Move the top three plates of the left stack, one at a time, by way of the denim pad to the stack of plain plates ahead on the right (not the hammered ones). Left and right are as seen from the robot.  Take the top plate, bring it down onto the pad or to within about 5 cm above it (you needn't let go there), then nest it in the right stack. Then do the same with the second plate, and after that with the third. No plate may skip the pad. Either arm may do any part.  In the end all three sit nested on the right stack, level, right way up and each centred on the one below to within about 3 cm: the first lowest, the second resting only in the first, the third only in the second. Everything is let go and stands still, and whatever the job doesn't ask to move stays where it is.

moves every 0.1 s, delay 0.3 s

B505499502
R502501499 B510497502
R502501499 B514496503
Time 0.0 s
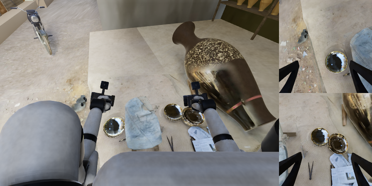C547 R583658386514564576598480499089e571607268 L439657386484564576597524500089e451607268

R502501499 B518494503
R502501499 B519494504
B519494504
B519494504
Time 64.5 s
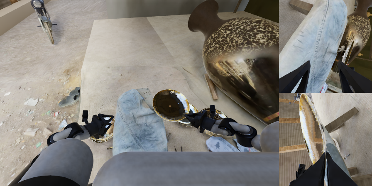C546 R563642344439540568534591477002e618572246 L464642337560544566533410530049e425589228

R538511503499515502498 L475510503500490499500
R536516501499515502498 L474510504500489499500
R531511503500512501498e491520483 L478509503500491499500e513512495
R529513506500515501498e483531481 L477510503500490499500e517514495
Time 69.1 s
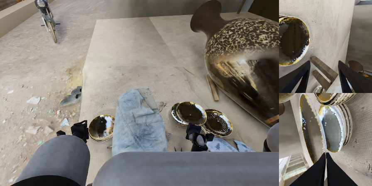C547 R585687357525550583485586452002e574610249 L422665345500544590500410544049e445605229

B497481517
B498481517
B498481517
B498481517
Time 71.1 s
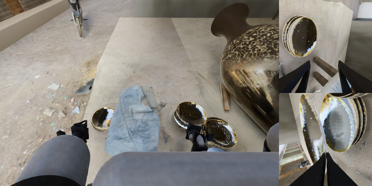C546 R587685354524550583486586452002e578607246 L425662341499544590500410544049e449603225

B499480517
B499481517
B499481517
B499481517
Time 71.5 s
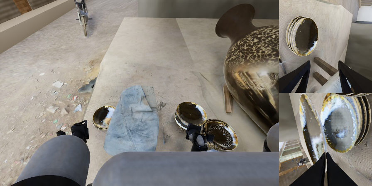C546 R589684358524550583486586452002e579606250 L427661346499544590500410544049e450602230

B499486512
B500490507
B500495503
hold
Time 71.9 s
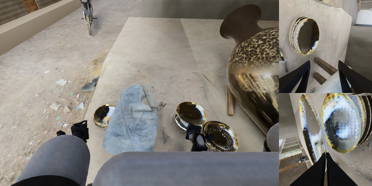C547 R590685351524550583485586452002e580608243 L427663339500544590500410544049e450604223

hold
hold
R502512507497501501498
R504521515493501501498
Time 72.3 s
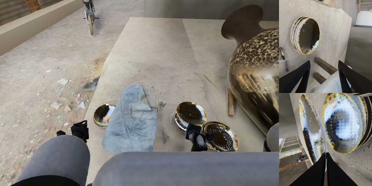C547 R582687354525550583485586452002e572610248 L420665342500544590500410544049e442606226

R502513514496501501498
R500508515499500502498
R500513513499500502498
R503516508497501501498
R502510507
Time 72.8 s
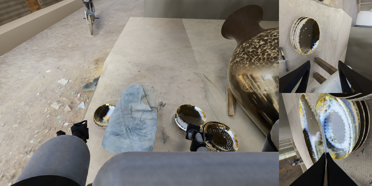C547 R584694356525556579485583446002e570609255 L420665342500544590500410544049e442606226

R500507507
R500507506
R501506504
R501505503
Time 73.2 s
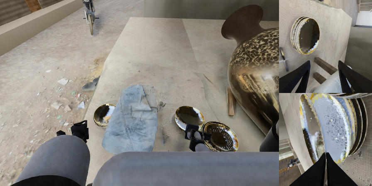C547 R584700358525559577484580443002e568607263 L420665342500544590500410544049e442606226

R500505504
R499505505
R499504504
R498501504
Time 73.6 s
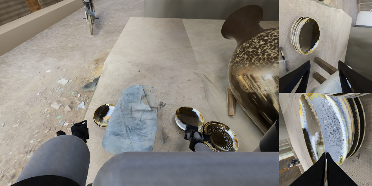C547 R585703358525559577484580443002e567605269 L420665342500544590500410544049e442606226

R498499504
R499499503
R499499503
hold
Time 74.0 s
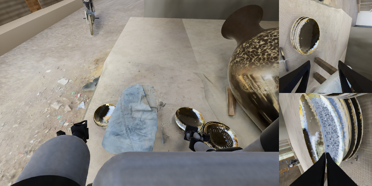C547 R585705359525559577484581443002e565603274 L420665342500544590500410544049e442606226

hold
hold
R500500501500500500540
R501500500500500500540
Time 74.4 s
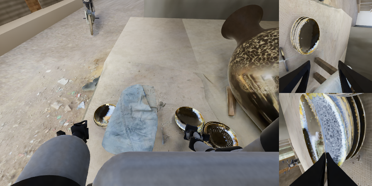C547 R585705359525559577484581444002e565603275 L420665342500544590500410544049e442606226

R500501498499500500540
R500502497499501500540
R501503496499501500535
R502503496499501500521
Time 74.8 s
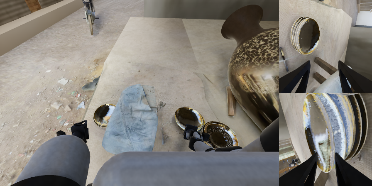C547 R584704360525558578484581444038e565603275 L420665342500544590500410544049e442606226

R501503495499500500506
R501503495
R500503493497500501500
R498503492496501501500
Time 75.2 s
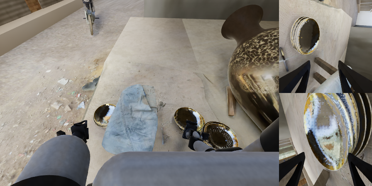C547 R584703361524558578484582445078e565603273 L420665342500544590500410544049e442606226

R498503492497501501500
R498504489496500501500
R497491489498500501500
R498477490
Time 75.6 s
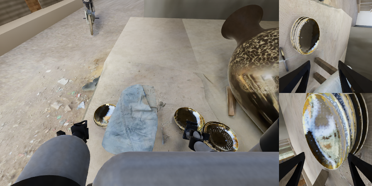C547 R584703359524560576483580442078e567605268 L420665342500544590500410544049e442606226

R500467483503498499500
R502466476504496499500
R503465467505494499500
R504463464506492499500
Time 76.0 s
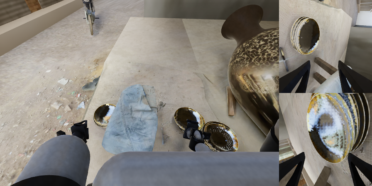C547 R583695358524560577483580443078e571608257 L420665342500544590500410544049e442606226

R505467468506492499500
R504474473504493499500e513492460
R498488484502496501500e503497477
R496499492
